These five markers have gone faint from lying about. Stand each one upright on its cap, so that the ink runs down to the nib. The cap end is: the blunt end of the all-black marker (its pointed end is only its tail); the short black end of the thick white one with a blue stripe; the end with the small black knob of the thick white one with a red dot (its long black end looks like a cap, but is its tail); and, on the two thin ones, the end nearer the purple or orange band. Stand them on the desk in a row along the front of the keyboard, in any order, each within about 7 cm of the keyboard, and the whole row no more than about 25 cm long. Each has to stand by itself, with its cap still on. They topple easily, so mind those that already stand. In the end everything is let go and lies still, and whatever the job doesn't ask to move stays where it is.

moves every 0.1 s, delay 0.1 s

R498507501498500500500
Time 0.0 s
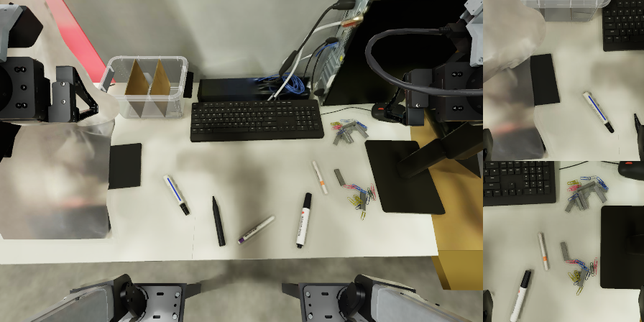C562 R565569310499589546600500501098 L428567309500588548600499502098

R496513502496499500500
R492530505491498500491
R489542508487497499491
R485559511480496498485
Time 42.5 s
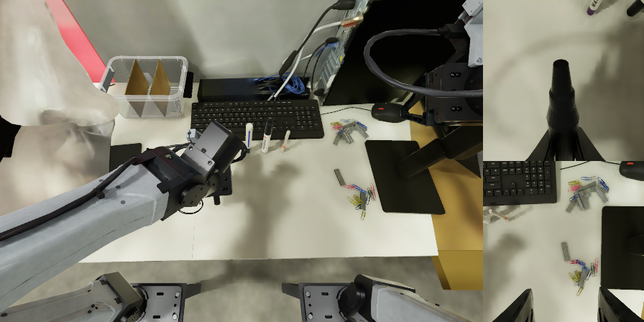C562 R565569310499589546600500502044 L480624310508583556599490501014

L479482548546510510500
L479488550543509510500
L485503546530507511500
L491523539516506514500
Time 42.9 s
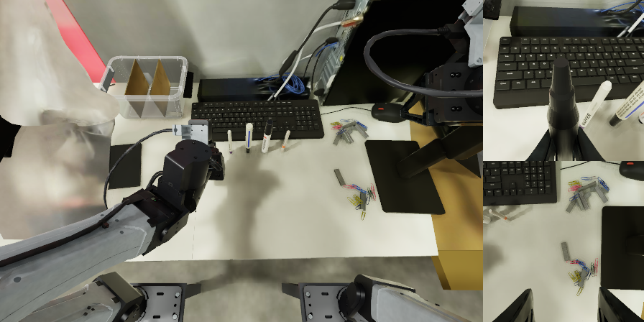C562 R565569310499589546600500502044 L476618329513539591599490490014

L499529524506506511500
L502523513503505507500
L503513506502504504500
L502508504501502503500
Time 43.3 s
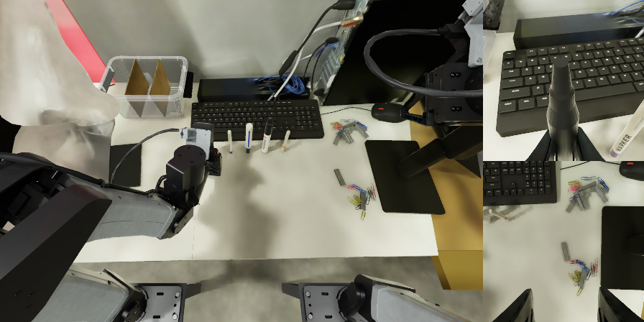C562 R565569310499589546600500502044 L475628334514536592599499486014

L501502504
L501499504
L501498504
L501498504
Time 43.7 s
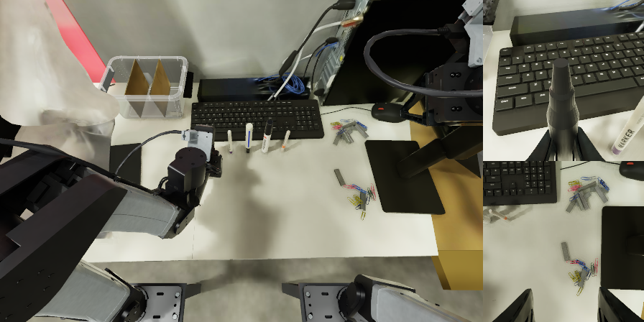C562 R565569310499589546600500502044 L475628335514536592599500485014

L501498503
L501498503
L501498503
L501498504
L501498503
L500498503
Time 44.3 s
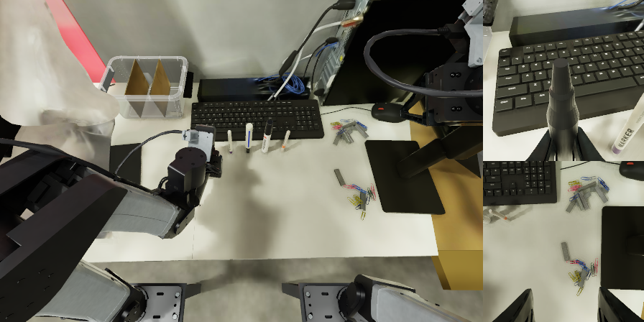C562 R565569310499589546600500502044 L475628335514536592599501484013

L500498503
L500498503
L501498502
L501498501
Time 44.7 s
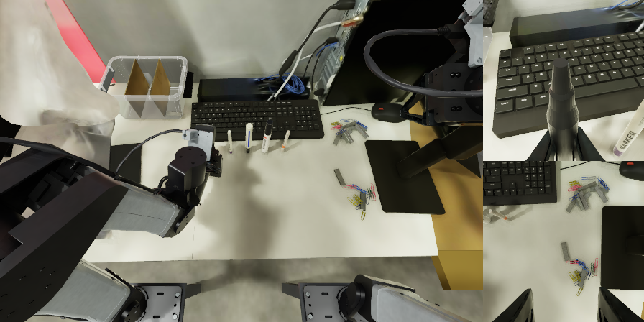C562 R565569310499589546600500502044 L475628335514536592599501485013

hold
hold
L501498501
hold
hold
L500500501
L500502501
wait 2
L499502499
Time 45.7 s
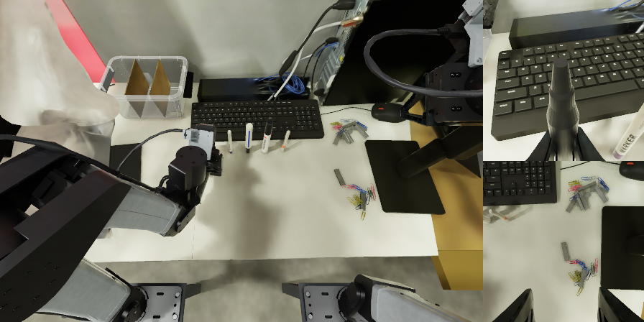C562 R565569310499589546600500502044 L475628336514536592599501485013

L499502499
L499502499
L499502499
L500502499
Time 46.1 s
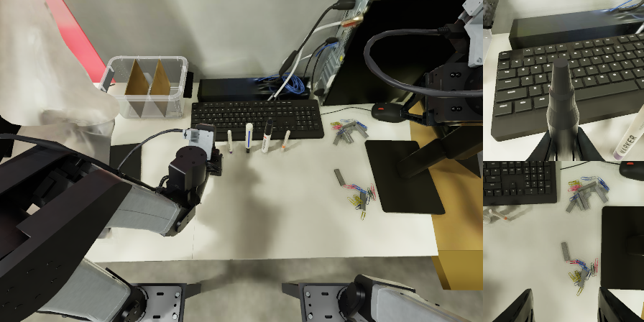C562 R565569310499589546600500502044 L475628336514535593599501485013

L499502499
L499502498
L499501498
L500501498
L500501498
L500501499
L500501498
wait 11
L499501499500500500517
L499501499500500500517
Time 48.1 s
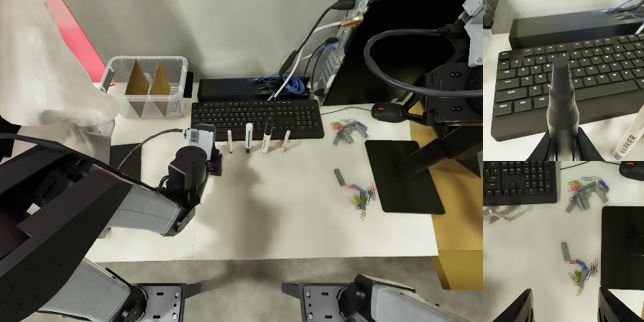C562 R565569310499589546600500502044 L475629335514536592599501485020

L500499501501500499510
L502494504
L502495504
L502495504
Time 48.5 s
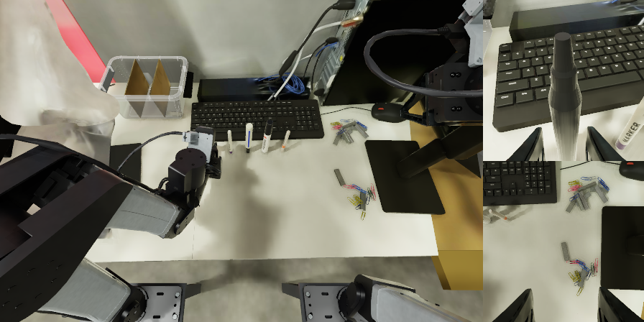C562 R565569310499589546600500502044 L475630334514537592599501485030

L501494498
L500495491
L494489477498499500500
L491482463497499500500
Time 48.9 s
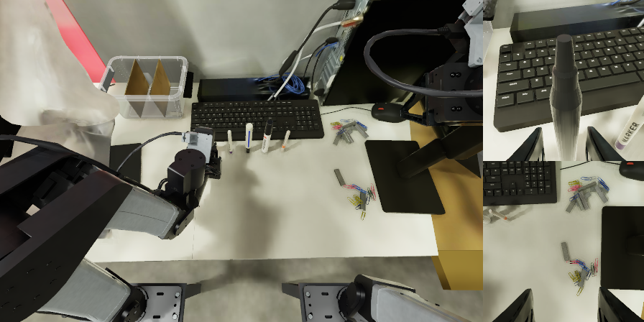C562 R565569310499589546600500502044 L474630333514538591599501484030

L483466454494497499500
L475458451491494499500
L473451459492492497500
L476450470495492496500
